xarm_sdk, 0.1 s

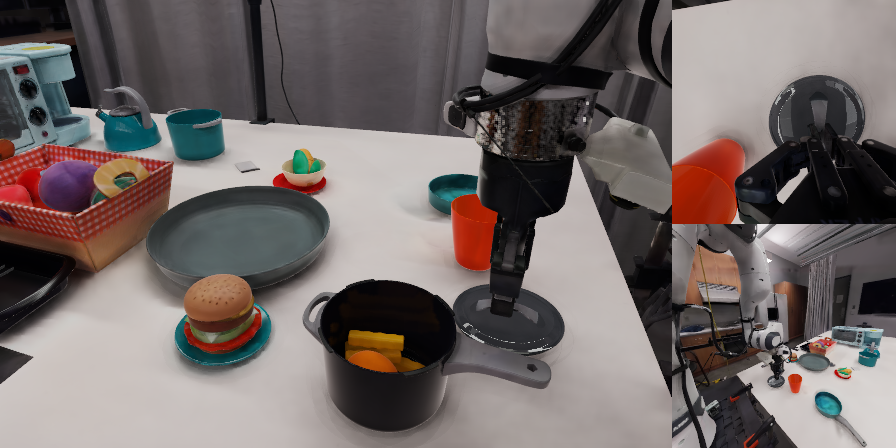R 381 105 37, -4 0 -100, 0 100 0, 12. Camera 387 499 339, 37 -78 -50, -91 -41 -2
arm.set_servo_cartesian([381.5, 105.0, 37.4, 179.7, -2.2, -179.9])
arm.set_gripper_position(120)

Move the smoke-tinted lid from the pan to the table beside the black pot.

arm.set_servo_cartesian([396.7, 106.7, 42.4, 180.3, -0.1, -179.3])
arm.set_gripper_position(0)
